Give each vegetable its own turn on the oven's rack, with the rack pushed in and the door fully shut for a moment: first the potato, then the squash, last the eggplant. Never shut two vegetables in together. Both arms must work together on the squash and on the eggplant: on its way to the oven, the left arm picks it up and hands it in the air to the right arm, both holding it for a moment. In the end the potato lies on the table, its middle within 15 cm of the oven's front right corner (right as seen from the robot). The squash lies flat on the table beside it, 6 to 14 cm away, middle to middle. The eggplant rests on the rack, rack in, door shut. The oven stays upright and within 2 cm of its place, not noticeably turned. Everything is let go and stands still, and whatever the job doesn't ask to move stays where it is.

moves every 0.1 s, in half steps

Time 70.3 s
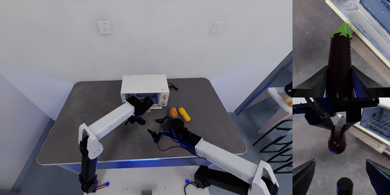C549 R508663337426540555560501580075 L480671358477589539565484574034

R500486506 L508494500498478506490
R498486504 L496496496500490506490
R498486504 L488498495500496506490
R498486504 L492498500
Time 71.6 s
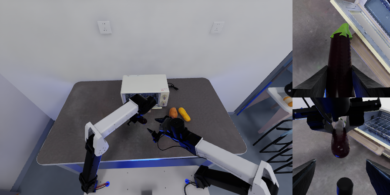C549 R507661338427539556561500579075 L481671358472588537560486578034

R467512522
R456518528
R456516530
R458514530
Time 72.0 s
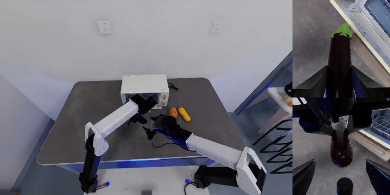C549 R500665344427540556561500579075 L481671358472588537560486578034

R460514530
R464512526
R469512520
R481506511500498500460
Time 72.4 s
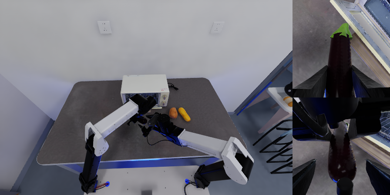C549 R494668348427539556561500579069 L481671358472588537560486578034

R492502502500498500460
R498500498500500500460
R498502498498500500460
R498502498498498500460
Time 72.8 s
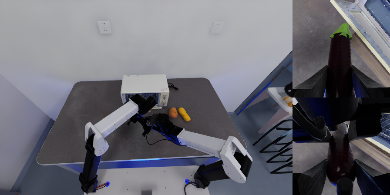C549 R493668349427539556561500579040 L481671358472588537560486578034

R498502496498498500461
R498502498500500500461
hold
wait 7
L500500500498500500538
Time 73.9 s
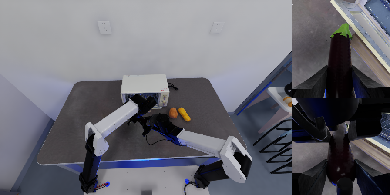C549 R493668349427539556561500579039 L481671358471588537561487578036

L500500500498500500538
L500500498498500500533
L498502496498500500513
hold
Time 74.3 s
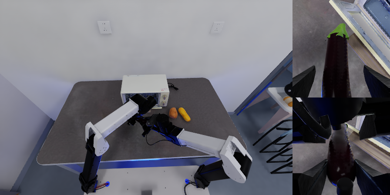C549 R493668348427539556561500579039 L481670358472588537561486578071

hold
hold
hold
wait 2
L509472490506500496500
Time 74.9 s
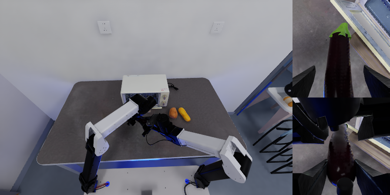C549 R493668349427539556561500579039 L481670358472589537560487579071

L517448479513500491500
L500436470529514480494
L474440466542526472494
R528498494498508500490 L443466481552542469484
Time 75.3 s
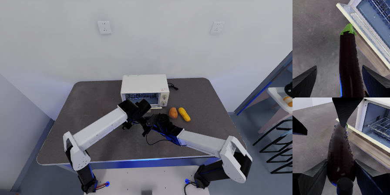C549 R494668348427539556561500579039 L477662350488584553565467568063

R555494487496518498490 L428494496556552467487
R591488483494532496490 L434510506556558467482
R613488480494542496490 L451504513558562465488
R619492479492544494490 L473506522558564467491
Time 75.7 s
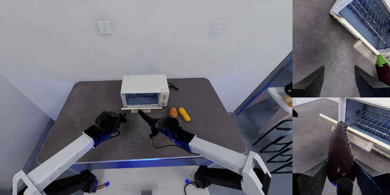C549 R510665344439541568575500566039 L461668348524564573570437533043

R615496479492542494490 L484508529560564467500
R591498483492534496490 L506512540562566468500
R569502488494526496490 L515510547566564466500
R536502494496514498490 L529508554568564466500
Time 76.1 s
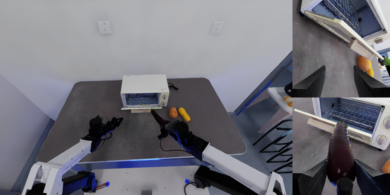C549 R525663342454544577586500552039 L459678356561534572557418490041

R516502499498508500490 L533504556568562468500
R506502500 L555488559555544479500
R504500500 L575474560539526488500
L575470550524512493500
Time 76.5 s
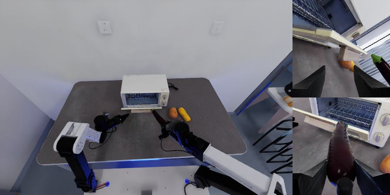C549 R526664341455545577587500550039 L469680367580508560540418458041

R502496500 L560486542512502497500
L544490537508498498500
L540492534506500500500
L525494519504500500473
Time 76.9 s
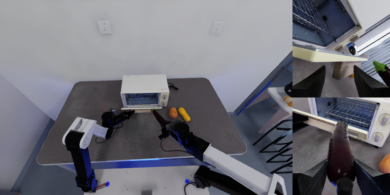C549 R526664341456545578587500549039 L478680373580507560539419456036

L512494507504500500473
L502494502506500500484
L500498504504498500493
L500498504504498500493
